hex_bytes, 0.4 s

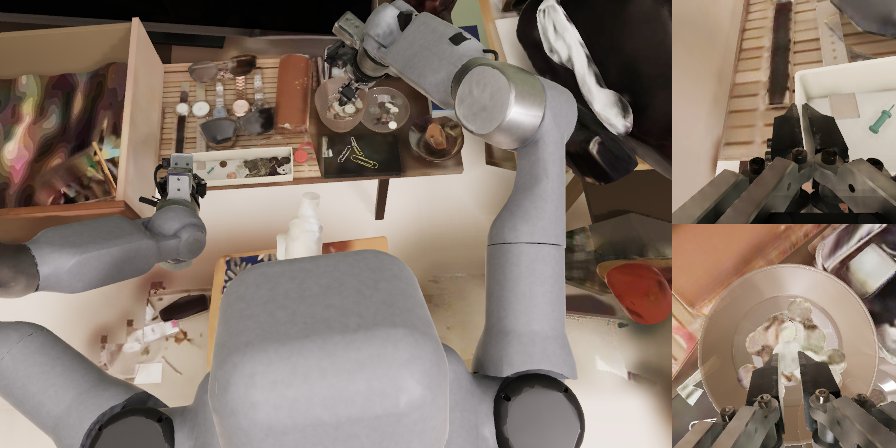R 0 1063 747, -28 94 19, 57 0 82, 15. L -338 1105 613, -19 60 78, 97 22 7, 5. Camera 1139, -1 92 40, 100 1 0

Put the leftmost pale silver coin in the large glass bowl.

7DF8008A1800800800E9B800800800800800800FE4
